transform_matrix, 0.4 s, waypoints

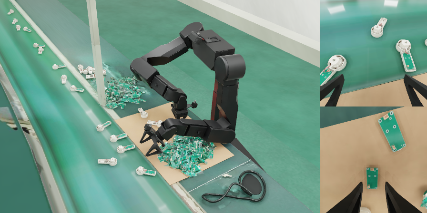R 183 28 27, 0 0 -100, 0 100 0, 36. L 449 226 66, 80 -2 -60, -2 -100 1, 99. Camera 823 1487 1213, -28 -78 -56, -94 34 0
right matrix: -1.000 0.003 -0.003 0.183 0.003 1.000 0.002 0.028 0.003 0.002 -1.000 0.027; gripper: 0.036
left matrix: 0.599 -0.015 0.801 0.449 -0.001 -1.000 -0.018 0.226 0.801 0.010 -0.598 0.066; gripper: 0.099

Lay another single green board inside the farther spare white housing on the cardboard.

right matrix: -1.000 0.014 -0.012 0.182 0.014 1.000 -0.007 0.026 0.012 -0.007 -1.000 0.013
